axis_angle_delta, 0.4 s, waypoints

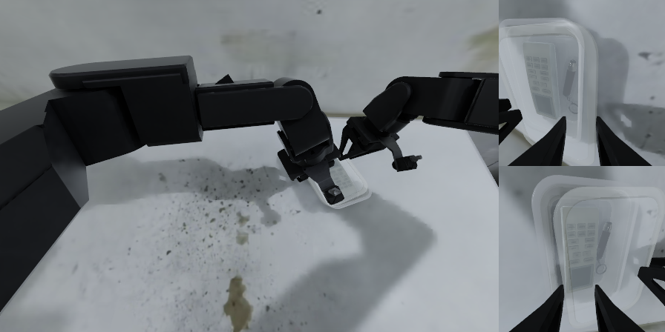R 503 -203 69, -12 30 -95, -33 89 33, 32. L 462 -114 66, 11 -32 -94, -34 88 -34, 30. Base. Camera 220 27 500, 50 -1 -86, 0 -100 1

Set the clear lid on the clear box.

right position: -0.5 -1.2 0.0; rotation: 0.70 -0.24 -0.68 0.4; gripper: 3.1
left position: -0.2 -1.5 -0.1; rotation: 0.19 -0.18 -0.97 1.0; gripper: 3.0
base: 0.0 0.0 0.0
